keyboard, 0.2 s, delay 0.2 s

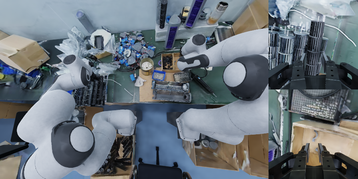R 266 851 479, -1 97 25, 13 25 -96, 18. L -456 735 269, -12 99 -2, 98 12 15, 30. Camera 939, -17 96 23, 98 17 0

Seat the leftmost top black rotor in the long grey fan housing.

R> a1 f7 w2 L> d4 f13 s1 k1 e3 j5 z20
